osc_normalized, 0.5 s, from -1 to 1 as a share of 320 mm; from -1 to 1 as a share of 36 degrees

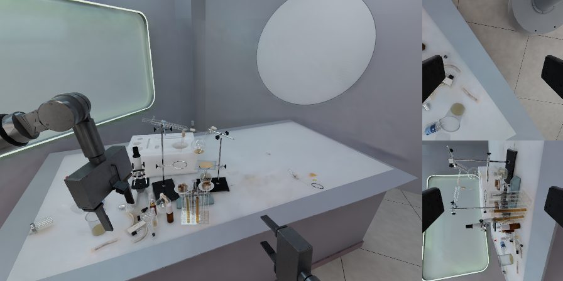R 519 -170 217, 92 33 -20, -19 -7 -98, 94. L 470 272 338, -2 -14 -99, -98 19 0, 94. Base. Camera 49 4 779, 90 2 -44, 3 -100 1

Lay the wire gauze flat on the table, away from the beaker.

[0.000, 0.000, 0.000, 0.000, 0.000, 0.000, -0.99, 0.000, 0.000, 0.000, 0.000, 0.000, 0.000, -1.00, 0.072, -0.029, 0.025]
